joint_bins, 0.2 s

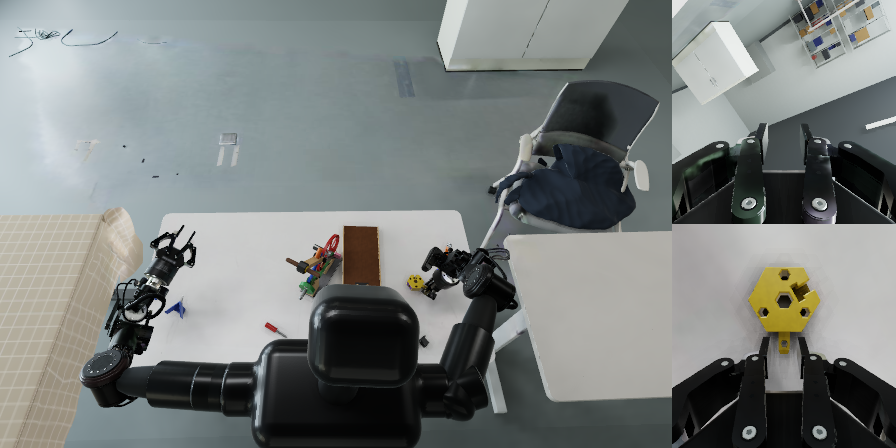R joints 79 -26 -57 45 -87 1 40, 409 -327 18, 12 22 -97, 87 -49 0, 28. L joints -11 64 -49 -67 -58 -43 13, 463 455 279, 95 -31 1, 26 83 50, 33. Camera -134 13 1267, 54 -1 -84, 1 -100 2

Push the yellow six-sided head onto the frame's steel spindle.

128 128 128 128 128 128 128 65 128 128 128 128 128 128 128 99
